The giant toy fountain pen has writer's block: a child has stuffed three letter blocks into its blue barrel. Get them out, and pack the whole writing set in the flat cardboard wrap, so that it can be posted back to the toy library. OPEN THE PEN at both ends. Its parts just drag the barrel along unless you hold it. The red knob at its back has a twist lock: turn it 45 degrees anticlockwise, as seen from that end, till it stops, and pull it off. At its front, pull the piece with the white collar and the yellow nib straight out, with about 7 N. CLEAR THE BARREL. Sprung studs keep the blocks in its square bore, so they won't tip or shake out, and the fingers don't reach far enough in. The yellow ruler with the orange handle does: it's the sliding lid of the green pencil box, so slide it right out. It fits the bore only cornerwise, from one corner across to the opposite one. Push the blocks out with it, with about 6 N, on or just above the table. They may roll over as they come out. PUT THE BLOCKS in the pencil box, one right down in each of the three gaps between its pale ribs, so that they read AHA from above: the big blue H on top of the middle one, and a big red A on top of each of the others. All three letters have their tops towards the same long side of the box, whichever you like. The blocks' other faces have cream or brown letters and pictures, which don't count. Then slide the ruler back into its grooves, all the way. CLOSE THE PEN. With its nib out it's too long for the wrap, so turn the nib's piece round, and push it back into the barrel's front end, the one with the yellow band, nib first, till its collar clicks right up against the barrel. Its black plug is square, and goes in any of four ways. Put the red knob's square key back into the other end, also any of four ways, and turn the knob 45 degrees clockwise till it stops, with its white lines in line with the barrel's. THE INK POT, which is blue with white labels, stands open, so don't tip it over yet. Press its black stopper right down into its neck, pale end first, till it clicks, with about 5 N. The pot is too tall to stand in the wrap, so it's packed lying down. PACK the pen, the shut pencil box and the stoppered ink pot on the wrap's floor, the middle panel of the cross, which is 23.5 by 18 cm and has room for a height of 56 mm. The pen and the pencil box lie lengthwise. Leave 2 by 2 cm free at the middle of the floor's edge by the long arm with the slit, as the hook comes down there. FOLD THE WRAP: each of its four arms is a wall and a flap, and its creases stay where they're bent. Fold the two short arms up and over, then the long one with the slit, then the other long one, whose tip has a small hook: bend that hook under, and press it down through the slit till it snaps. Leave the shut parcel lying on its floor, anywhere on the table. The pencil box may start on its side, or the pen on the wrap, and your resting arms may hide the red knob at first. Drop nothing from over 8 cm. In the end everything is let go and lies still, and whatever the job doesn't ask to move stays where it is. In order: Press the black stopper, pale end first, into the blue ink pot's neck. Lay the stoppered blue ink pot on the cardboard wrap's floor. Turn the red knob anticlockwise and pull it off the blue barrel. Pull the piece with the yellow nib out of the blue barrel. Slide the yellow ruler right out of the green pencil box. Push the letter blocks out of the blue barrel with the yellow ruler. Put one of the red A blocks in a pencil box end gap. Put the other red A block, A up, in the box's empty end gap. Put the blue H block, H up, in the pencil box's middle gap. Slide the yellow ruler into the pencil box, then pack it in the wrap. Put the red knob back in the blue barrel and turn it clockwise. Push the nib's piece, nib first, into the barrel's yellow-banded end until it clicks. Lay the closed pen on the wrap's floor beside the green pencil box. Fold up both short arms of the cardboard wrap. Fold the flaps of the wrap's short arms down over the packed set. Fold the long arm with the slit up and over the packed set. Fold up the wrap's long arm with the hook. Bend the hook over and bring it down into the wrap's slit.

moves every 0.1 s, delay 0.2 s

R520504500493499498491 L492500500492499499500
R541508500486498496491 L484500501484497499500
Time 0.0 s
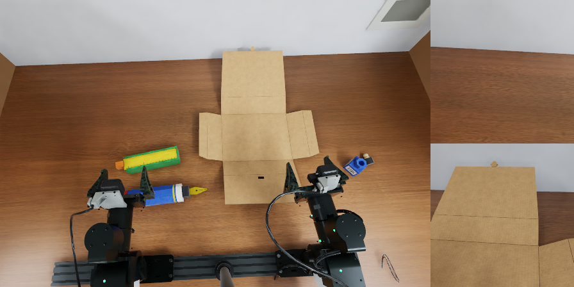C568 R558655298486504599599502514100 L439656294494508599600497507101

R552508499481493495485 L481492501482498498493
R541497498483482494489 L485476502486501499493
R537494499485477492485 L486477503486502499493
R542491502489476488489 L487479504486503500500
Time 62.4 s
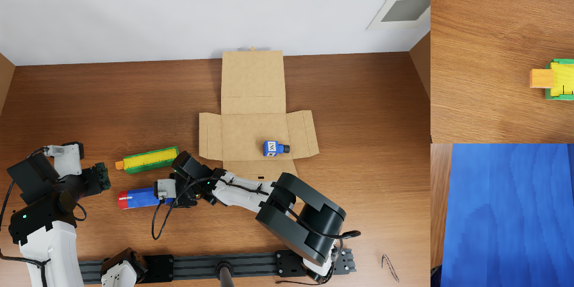C568 R460696282429570493488498599053 L414660293487582555597500523082

R498497501500500501460
R498497501500500501460
R497475502500499502490
R497452502500499504490
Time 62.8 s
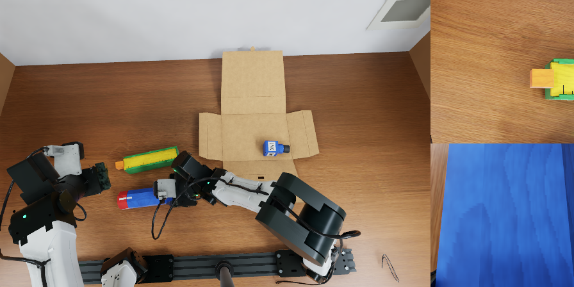C568 R460696282429570493488498599053 L414660293487582555597500523082

R502436507502499505490 L509505503502509497500
R505422513504499508490 L517511506504517495500
R517432529504497514490 L525511510507524493500
R532449542504495519490 L530510511508528492500
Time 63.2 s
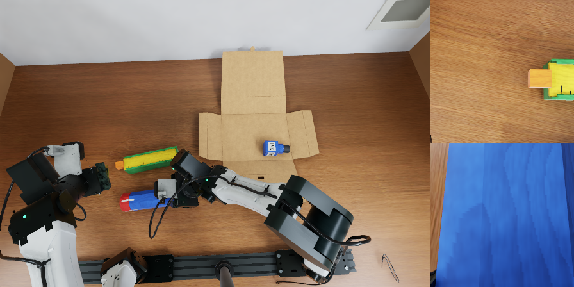C568 R464690280436576488489505599053 L415660294490581558598499518082

R541466551503493520490 L531506513509530492500
R542476548502490519490 L532505514510531492500
R540478540502487519490 L532498517512532493500
R537478540503485521490 L533491519515533494500
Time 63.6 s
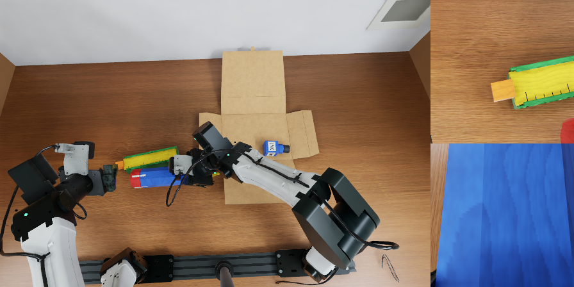C568 R478682299428569492493504600053 L422662298511576564599492492082

R536475542505486523490 L532490518515532494500
R537473545507486525490 L532489518516532494500
R537473545508487526490 L531489517516531494500
R537474547509488527490 L533488516516532493500
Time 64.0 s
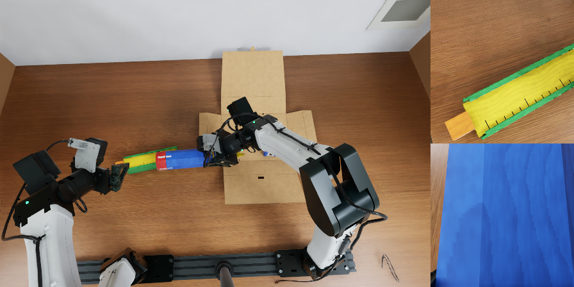C568 R494683313423562482487512598053 L430663301535569564592486464082

R530480542511490525490 L533487516516532493500
R524485539514492524490 L532487516517532493500
R511495522513494519490 L531487516518531493500
R502503509511496516490 L530487516518531493500
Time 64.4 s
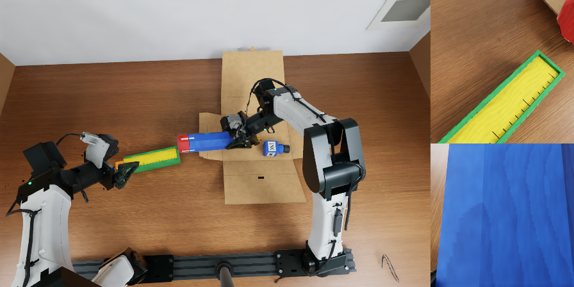C568 R508684325418551475478513597053 L439664306558559556577484438082

R496495505508498512490 L528487515519530493500
R494485506506499511490 L525488515520529493500
R494482505504500510490 L523489513521529492500
R495482506504500510490 L521490513521528492500
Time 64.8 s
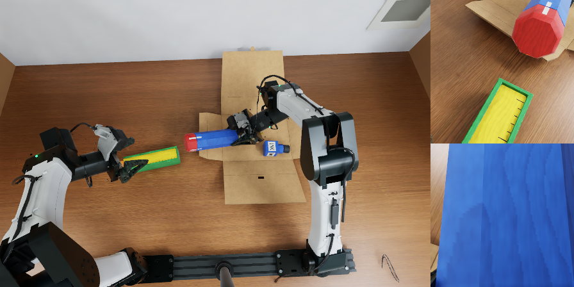C568 R509688327417549474474505596053 L447663309577549540554484417082

R495482506503501510490 L525496515520522494500
R495482505503501510490 L530502516518515495500
R495482505502501509490 L530498512514509496500
R495482504502501509490 L526494508508504496500
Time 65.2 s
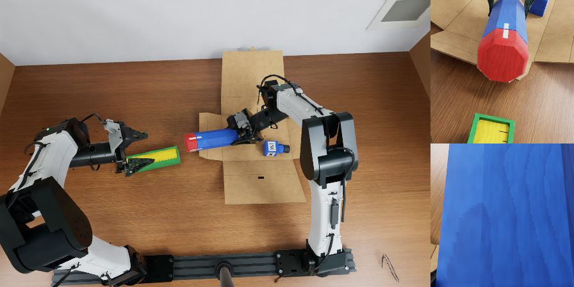C568 R509687328417549475473503596053 L455664312588540525530493405082

R495483505502501509490 L514495505501500495500
R495483504502501509490 L506494503497498495500
R495483504502501509490 L502492502498498495500
R495483504502501509490 L502493502500499495500
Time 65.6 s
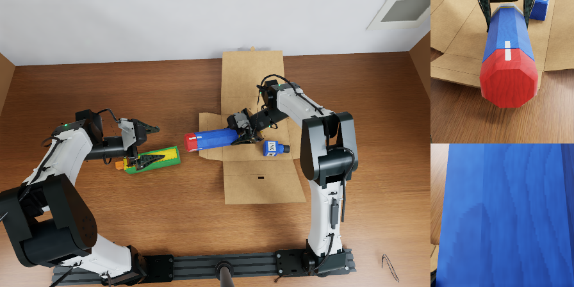C568 R509687328416549475473503596053 L459665315589539524527500404082

R495483504502501509490 L502493501501499496500
R495483504502501509490 L502493501501499496500
R496484504502501509490 L502493501501499496500
R497486503501501507490 L502493501500499496500
